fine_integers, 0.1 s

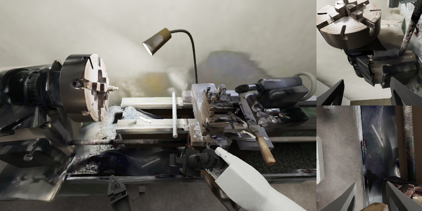R 450 -45 94, 28 39 -88, 96 -7 28, 39. L 375 245 104, 88 48 0, -4 8 -100, 61. Base. Camera 158 62 787, 69 0 -73, 0 -100 0
45033,-4542,9429,-21024,-20884,-7534,3885,37496,24540,10365,-13604,8875,-7632,6081,0,0,0

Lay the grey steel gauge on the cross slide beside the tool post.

47233,-1510,8460,-21292,-20667,-6157,3899,37458,25857,10606,-12385,9111,-6845,6116,0,0,5
